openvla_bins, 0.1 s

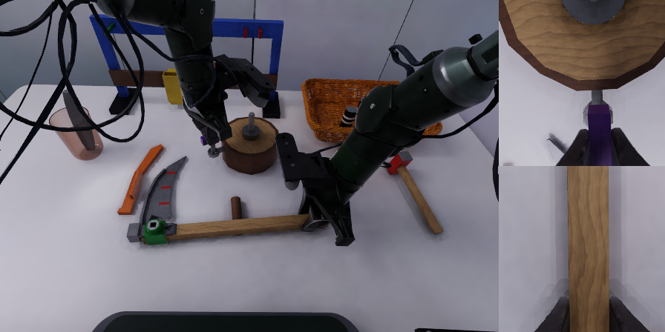R 102 94 477, -30 68 67, -11 -72 68, 20. L -71 -58 506, 5 62 78, 49 67 -56, 12. Camera 439, 3 -65 -76

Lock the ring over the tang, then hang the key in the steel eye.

128 128 128 128 128 128 0 128 129 130 129 128 128 0
